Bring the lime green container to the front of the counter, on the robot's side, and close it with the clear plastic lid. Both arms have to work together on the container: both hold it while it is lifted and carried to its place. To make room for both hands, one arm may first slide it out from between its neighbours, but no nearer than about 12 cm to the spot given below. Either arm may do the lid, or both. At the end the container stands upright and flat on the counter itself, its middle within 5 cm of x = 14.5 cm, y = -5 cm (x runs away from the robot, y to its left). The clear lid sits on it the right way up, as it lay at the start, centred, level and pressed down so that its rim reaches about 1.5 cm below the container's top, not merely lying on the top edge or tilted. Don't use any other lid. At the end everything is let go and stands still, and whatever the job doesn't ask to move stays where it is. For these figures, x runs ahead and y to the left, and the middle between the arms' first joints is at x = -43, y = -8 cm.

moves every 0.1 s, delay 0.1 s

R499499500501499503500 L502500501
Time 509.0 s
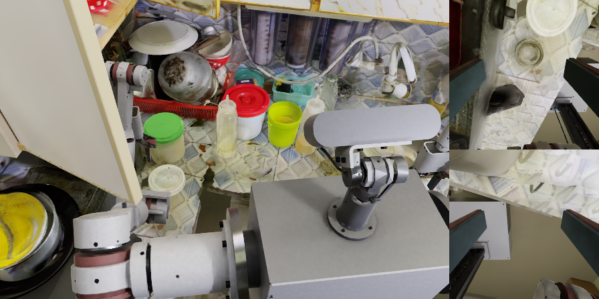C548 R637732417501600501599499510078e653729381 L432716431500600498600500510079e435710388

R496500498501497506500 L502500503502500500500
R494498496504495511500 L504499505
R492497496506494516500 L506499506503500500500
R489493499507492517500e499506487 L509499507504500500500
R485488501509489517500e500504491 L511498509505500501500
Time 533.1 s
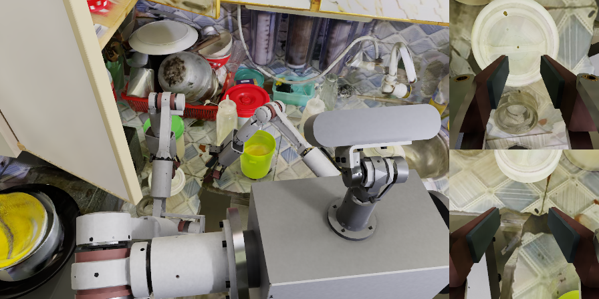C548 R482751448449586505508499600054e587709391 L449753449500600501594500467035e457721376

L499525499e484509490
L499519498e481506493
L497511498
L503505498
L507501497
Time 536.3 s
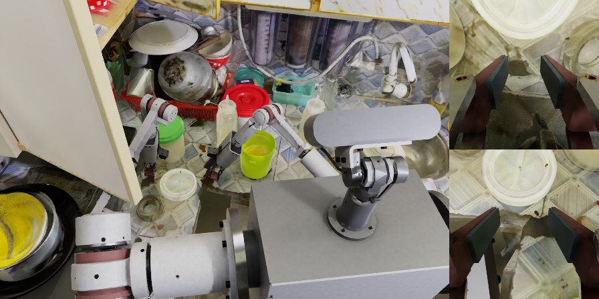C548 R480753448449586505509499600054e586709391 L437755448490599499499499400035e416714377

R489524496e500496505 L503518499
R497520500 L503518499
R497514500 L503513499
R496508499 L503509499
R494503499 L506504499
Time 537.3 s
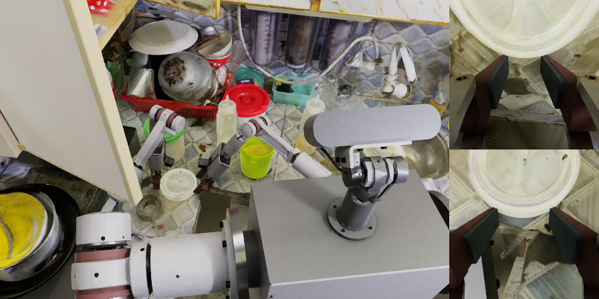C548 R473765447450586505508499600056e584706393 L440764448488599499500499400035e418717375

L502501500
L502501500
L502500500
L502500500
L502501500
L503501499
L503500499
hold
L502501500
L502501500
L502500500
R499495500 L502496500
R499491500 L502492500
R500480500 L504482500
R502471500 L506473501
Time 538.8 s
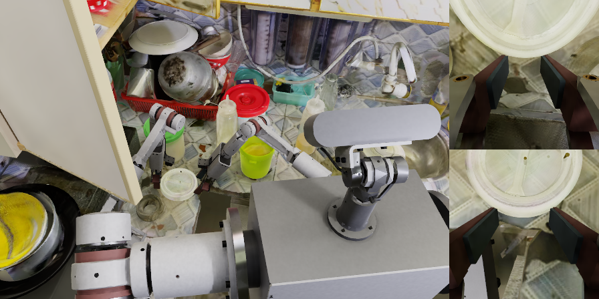C548 R473764446451587504508500600057e584705394 L441762448488599499500499400036e419716376

R505462503 L509463504
R508455504e507489517 L512456504
R514454507e511489519 L518455507
R520455510 L523456510
R526459512 L530459512
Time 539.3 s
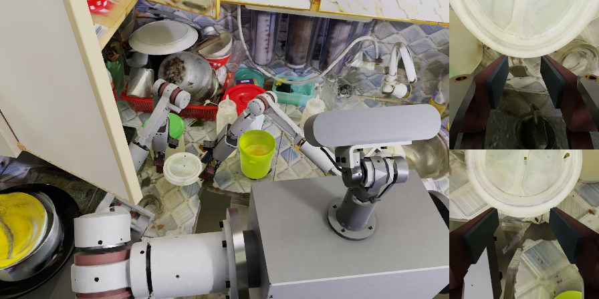C548 R479743448451587504508500600057e588702400 L447740449488599498500498400036e425709386

R531462514 L535462513
R535468514 L539469513
R537474514 L541474514
R540484513 L544483513
R542491512 L546491511
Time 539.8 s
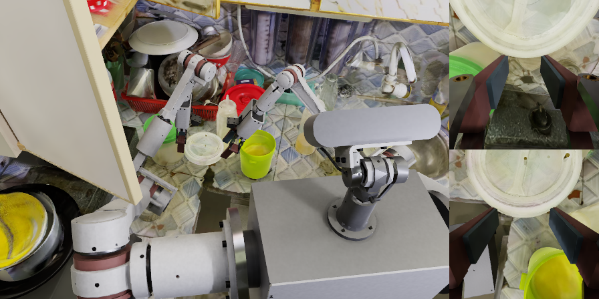C548 R498726454451587504508500600057e599701407 L466724456488599499500499400036e440698398

R544496512 L547497510
R544499511 L548500510
R541501510 L544501509
R538501509e517510497 L541500508
R527500506e508508496 L530500505e510485507
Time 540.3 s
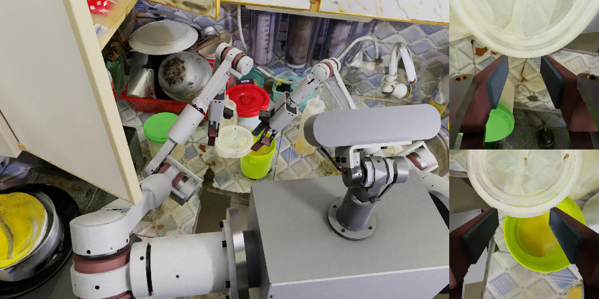C548 R522725460451587505508499600057e613705410 L489723461488599499501499400036e455691403

R515499503 L519500503e500487507
R506499502 L507499502
L503499500
hold
hold
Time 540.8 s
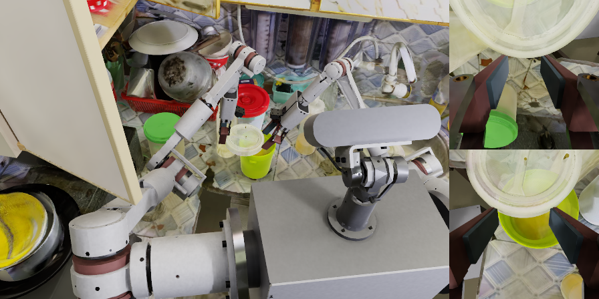C548 R528725461451587504509500600057e617708408 L495723463488599499500499400036e458686405

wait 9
R503501502 L506502502
R508503504 L511503504
R517506507 L520506507
R524508510 L526509510e509484507
R520510508e508507495 L522511508e504485506
R514513506e503508493 L515511506
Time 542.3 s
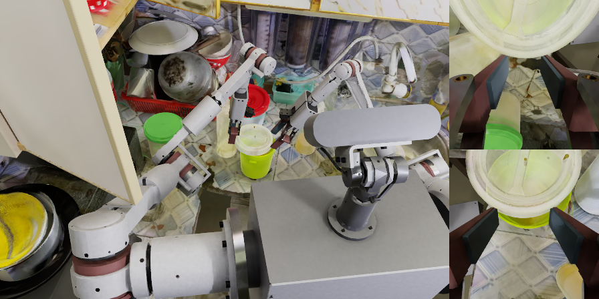C548 R537728464451587505508499600057e622709408 L504726466488599499500499400036e462683407

R505513502 L509513502
R501513500 L504513500
R499511500 L501512500e491498502
R499509500 L501511500e489496503
R498506499 L499507500
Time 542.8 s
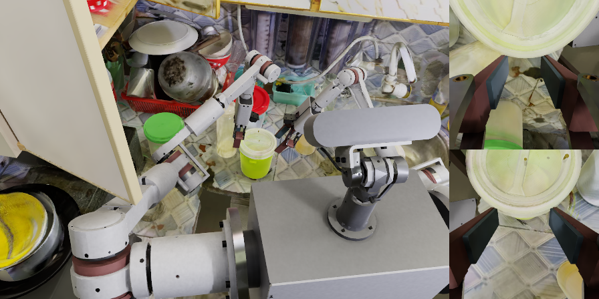C548 R539735466451587505509500600057e623713405 L507733467488599499500499400036e461682407

R499504499 L501504500
R499502500 L502502500
L502501499
L502501499
L502501500
hold
hold
L502501499
L502501499
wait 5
R502500500 L499500500
R505500500 L496500500
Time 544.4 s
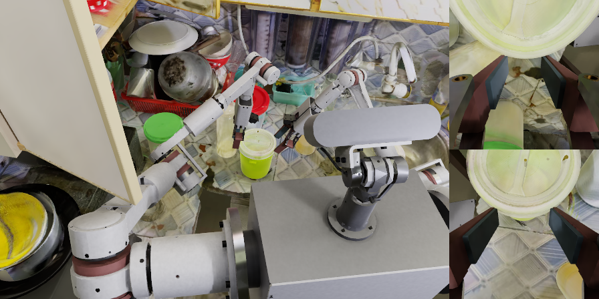C548 R539735466450586505509499600057e624713404 L506734468488599500500500400037e460682407

R510495499 L490496497
R516490498 L485490495
R519481495 L482481492e479496503
R519473491 L482474488e478494504
R514478493 L485478491
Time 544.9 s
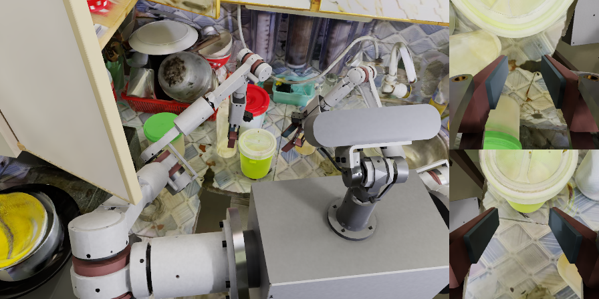C548 R546730463450586504509500600056e627713405 L501728464489599499500499400037e454682408

R509484496 L491485494
R505492498e495499500 L496493497
R501498500e494500499
hold
hold
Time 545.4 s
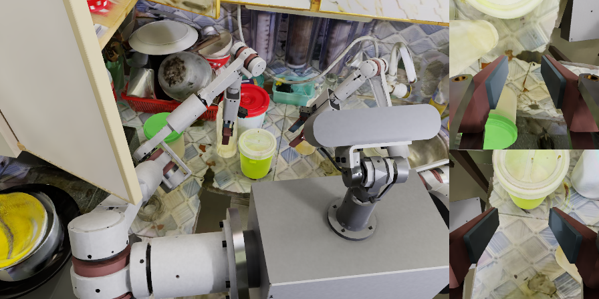C548 R550723462449586505509500600056e627712406 L498723462489599500499499400037e450681408

hold
hold
hold
hold
hold
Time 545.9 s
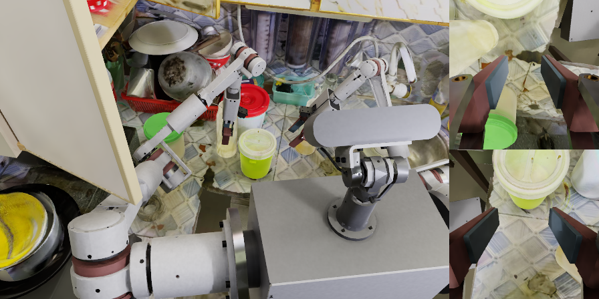C548 R549723462449586505509500600056e627712406 L498723462489599500499499400037e450681408

hold
hold
hold
hold
hold
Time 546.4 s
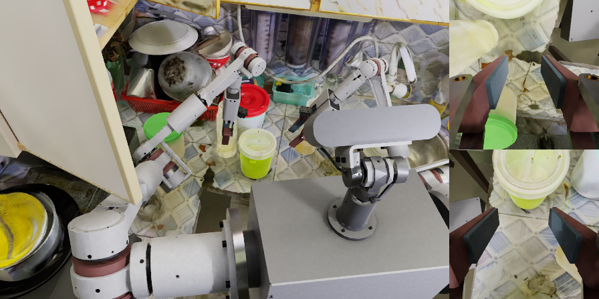C548 R549723462449586505509500600056e627712406 L498723462489599500499499400037e450681408

hold
hold
hold
hold
hold
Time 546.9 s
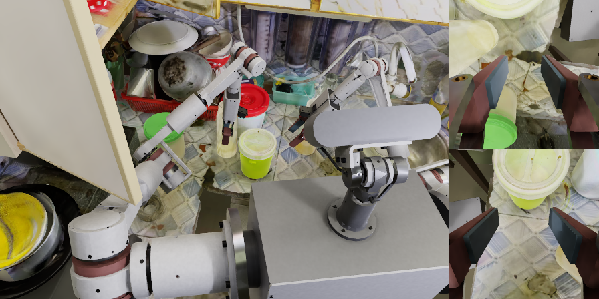C548 R549723462449586505509500600056e627712406 L498723462489599500499499400037e450681408

done
